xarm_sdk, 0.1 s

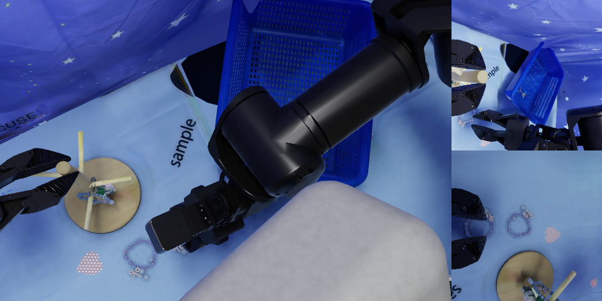R 236 76 74, 5 47 -88, 100 -1 5, 23. L 367 169 270, 9 -79 -61, -99 -11 0, 19. Camera 158 26 1012, 18 -9 -98, -44 -90 0
right.set_servo_cartesian([235.9, 76.1, 74.0, 176.5, -27.9, 91.0])
right.set_gripper_position(211)
left.set_servo_cartesian([366.8, 169.0, 269.6, 179.9, -52.5, -83.5])
left.set_gripper_position(171)

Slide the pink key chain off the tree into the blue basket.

right.set_servo_cartesian([250.2, 73.1, 87.6, 175.6, -36.4, 88.5])
right.set_gripper_position(263)
left.set_servo_cartesian([368.8, 171.6, 267.7, 180.3, -52.1, -83.5])
left.set_gripper_position(0)
